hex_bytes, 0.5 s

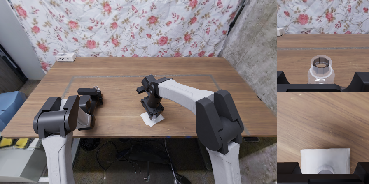R 89 605 383, -10 98 20, 88 0 47, 33. L -252 618 553, 2 8 100, 100 0 -2, 42. Camera 627, 1 73 69, 100 -1 0

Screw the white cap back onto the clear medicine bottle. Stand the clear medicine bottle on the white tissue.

87780655682B82C7E7FFFA338FC6E67F97EC8CEFFF
